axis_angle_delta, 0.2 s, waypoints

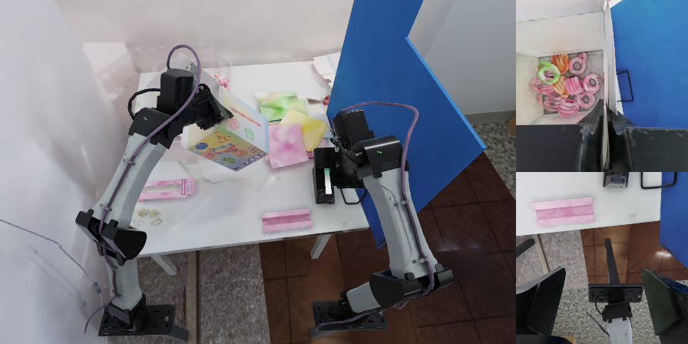R 273 -254 303, 44 -2 -90, 1 -100 3, 87. L 465 33 368, 72 -51 -47, -8 -73 67, 3. Camera -113 -37 976, 54 -1 -84, -2 -100 0

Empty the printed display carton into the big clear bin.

right position: 0.0 0.0 0.0
left position: 10.3 3.4 -0.7; rotation: -0.98 -0.06 0.18 23.4; gripper: 0.1
